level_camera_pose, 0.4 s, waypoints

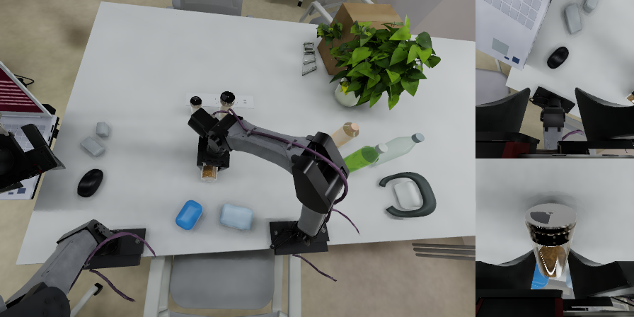R -11 666 227, -16 98 8, 99 16 -1, 56. L -406 494 135, -22 91 35, 84 0 54, 86. Camera 707, 13 92 37, 99 -14 0
R497667307484598508599516499056 L398624284478591535584500554086

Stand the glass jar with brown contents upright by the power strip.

R512652317460584536590528533037 L398624284478591535584500554087
